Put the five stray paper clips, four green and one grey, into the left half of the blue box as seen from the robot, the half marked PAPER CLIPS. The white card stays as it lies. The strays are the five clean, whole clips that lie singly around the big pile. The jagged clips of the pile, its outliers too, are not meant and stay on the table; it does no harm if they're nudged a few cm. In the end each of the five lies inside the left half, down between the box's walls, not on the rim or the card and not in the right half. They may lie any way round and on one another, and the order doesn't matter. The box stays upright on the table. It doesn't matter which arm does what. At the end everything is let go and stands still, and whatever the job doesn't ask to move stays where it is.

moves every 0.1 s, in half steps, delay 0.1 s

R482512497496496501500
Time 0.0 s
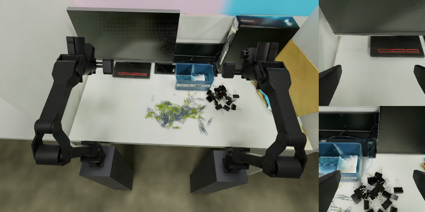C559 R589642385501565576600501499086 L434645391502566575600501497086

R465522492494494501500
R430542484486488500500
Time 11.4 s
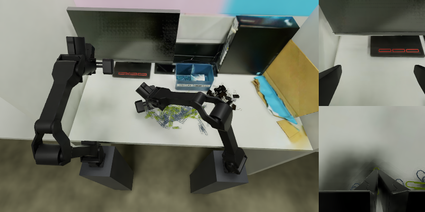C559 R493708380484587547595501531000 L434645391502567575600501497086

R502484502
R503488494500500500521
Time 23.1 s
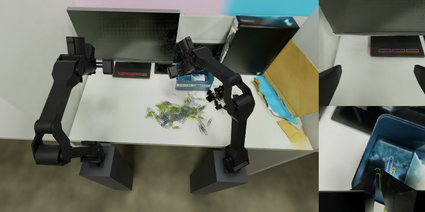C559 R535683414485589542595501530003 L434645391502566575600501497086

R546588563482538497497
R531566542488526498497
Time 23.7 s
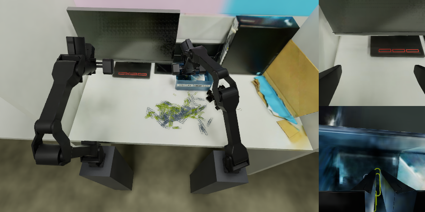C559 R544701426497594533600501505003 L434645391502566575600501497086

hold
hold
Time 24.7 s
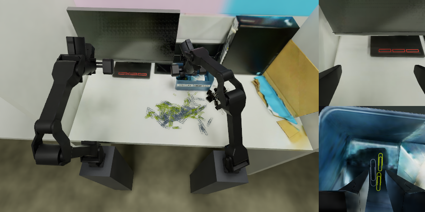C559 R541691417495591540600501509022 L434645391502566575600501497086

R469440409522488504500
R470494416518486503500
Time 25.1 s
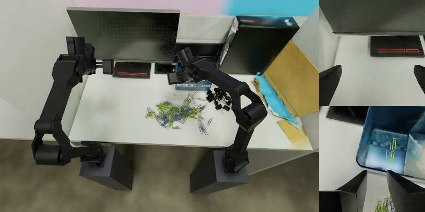C559 R534682400489584553598501519023 L434645391502566575600501497086

R465606455512476502500
R474594475508480501500
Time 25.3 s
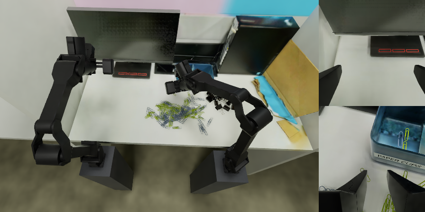C559 R530690394484581556597501526023 L434645391502566575600501497086

R478570484506486501500
R491532494504494501500
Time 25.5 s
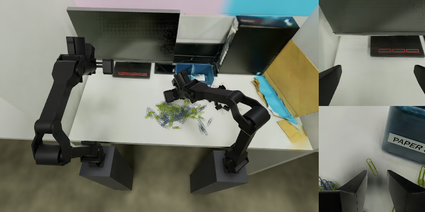C559 R528699391480580557594501533023 L434645391502566575600501497086

R496510497
R500498502
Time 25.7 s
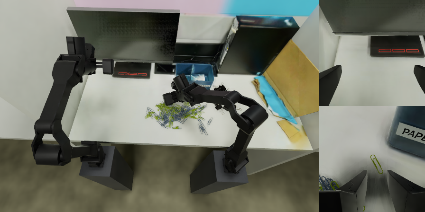C559 R527702390478579557594501534023 L434645391502566575600501497086

hold
hold
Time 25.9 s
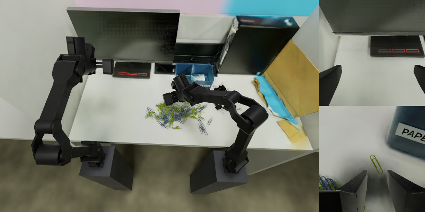C559 R527702391478579557594501534023 L434645391502566575600501497086

hold
R495508515
R491514531
R491518531
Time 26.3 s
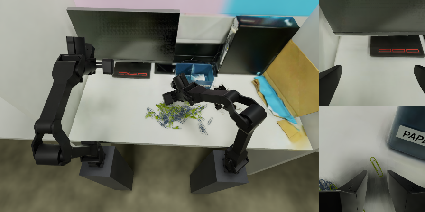C559 R527703392479579557594501534023 L434645391502566575600501497086

R491518527
R495516515
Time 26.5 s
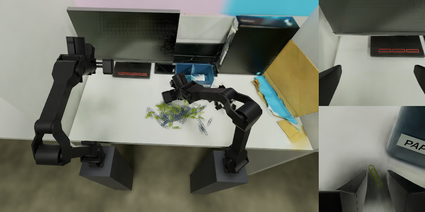C559 R526705396479579557594501534023 L434645391502566575600501497086

R497512506
R498512500
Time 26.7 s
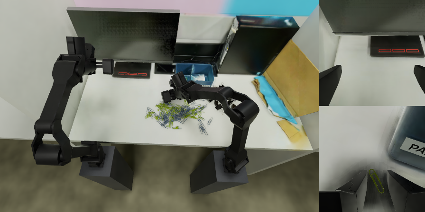C559 R525706397479579557594501534023 L434645391502566575600501497086

R500514500
R500510500500498500493
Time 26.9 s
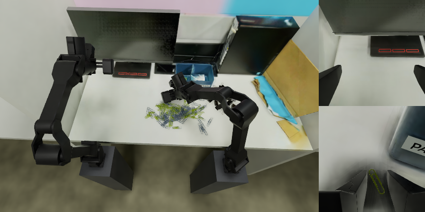C559 R525707397479579557594501534023 L434645391502566575600501497086

R500506500500500500493
R502504498498500500480
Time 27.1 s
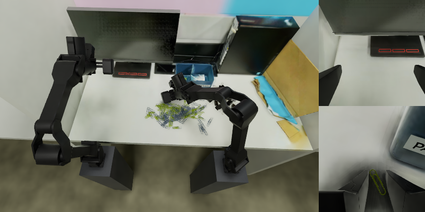C559 R525708397478579558594501535015 L434645391502566575600501497086

R503506496498500500489
R502488498498500500495
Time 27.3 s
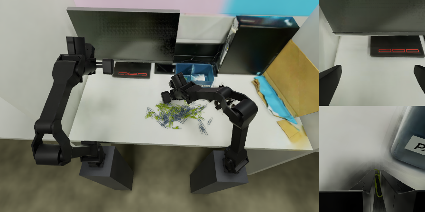C559 R525708397477579558594501535005 L434645391502566575600501497086

R502472498
R500478498
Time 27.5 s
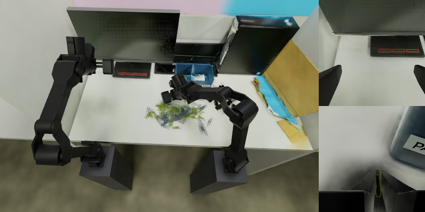C559 R525707397478580557594501535004 L434645391502566575600501497086

R498490502
hold
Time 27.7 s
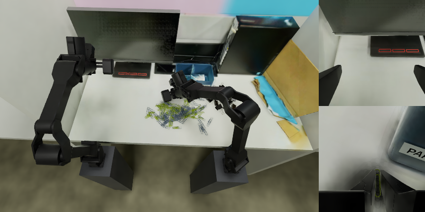C559 R525705397478580557594501535004 L434645391502566575600501497086

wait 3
R499476496498502500497
R497452491498504500497
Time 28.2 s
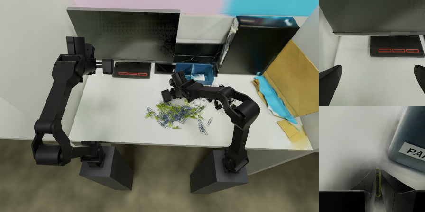C559 R525704397478580556594501535004 L434645391502566575600501497086

R495412491494508499497
R495386493489510496497
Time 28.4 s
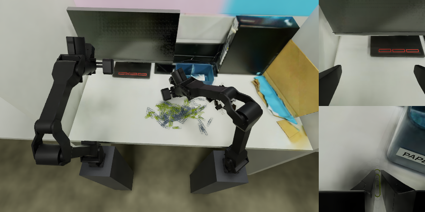C559 R525698396480580556594501533004 L434645391502566575600501497086

R506392511487510496497
R517414531485510495497
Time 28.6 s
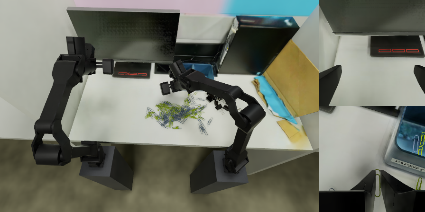C559 R524686396483583553596501529004 L434645391502566575600501497086

R536458561479514494497
R547486583472516495497
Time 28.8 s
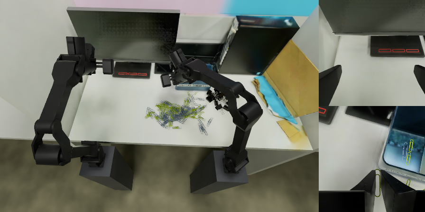C559 R526679400487586549597501525004 L434645391502566575600501497086

R551530580470516495497
R549554567474516496497
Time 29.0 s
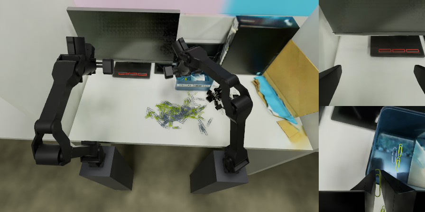C559 R532680409491591541598501519004 L434645391502566575600501497086

R539582543480516497497
R534596528484518499497
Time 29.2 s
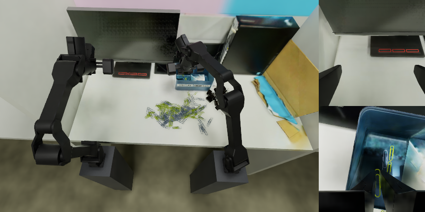C559 R537686415495594533599501513004 L434645391502566575600501497086

R520582514488514500497
R513556506494508501497
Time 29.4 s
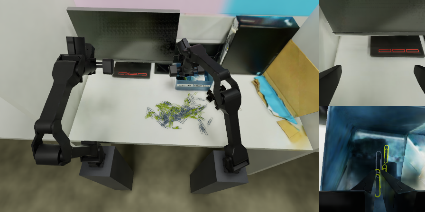C559 R540696417497596529600501507004 L434645391502566575600501497086

R506524503
R502508500
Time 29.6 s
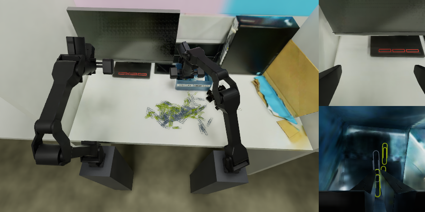C559 R541701417498596527600501505004 L434645391502566575600501497086

hold
hold
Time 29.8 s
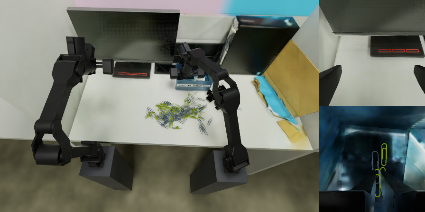C559 R541701417498596527600501505004 L434645391502566575600501497086

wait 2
R500498500500500500514
R500498500500500500512
R503478494502502498511
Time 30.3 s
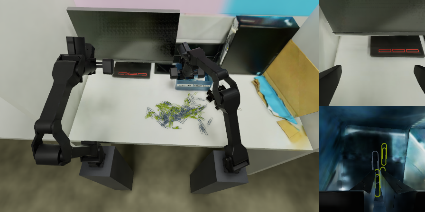C559 R541701417498596527600501505012 L434645391502566575600501497086

R512456490506506499495
R521420469516512501512
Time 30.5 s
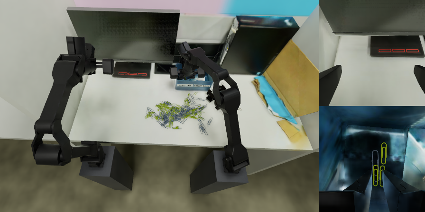C559 R541698417498596528600501504013 L434645391502566575600501497086

R531398450524514500510
R530420434528514501505
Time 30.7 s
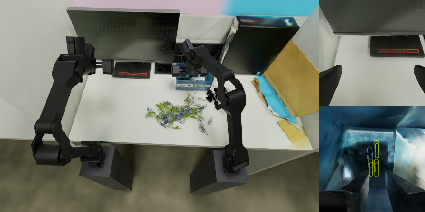C559 R544690413499594534600501500022 L434645391502566575600501497086

R527452425527512498500
R525504425523514498500
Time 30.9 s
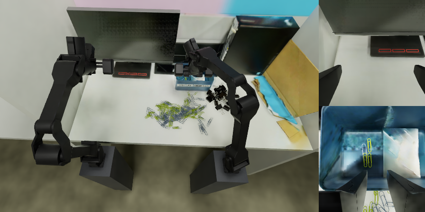C559 R547681407501590543600501496023 L434645391502566575600501497086

R526534429523516498500
R526580452521520497500
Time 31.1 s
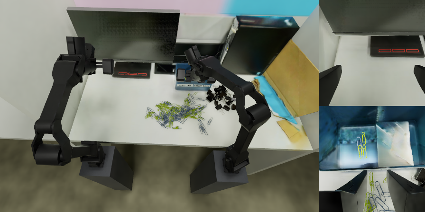C559 R549682399504586551600501491022 L434645391502566575600501497086

R527604470519526497500
R523592486513522498500
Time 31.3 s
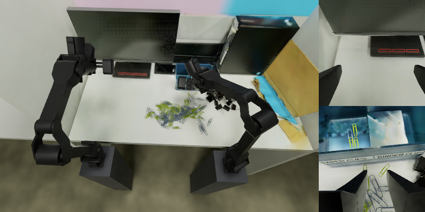C559 R552690395509582556599501484022 L434645391502566575600501497086

R517568493508516499500
R508532499504506499500
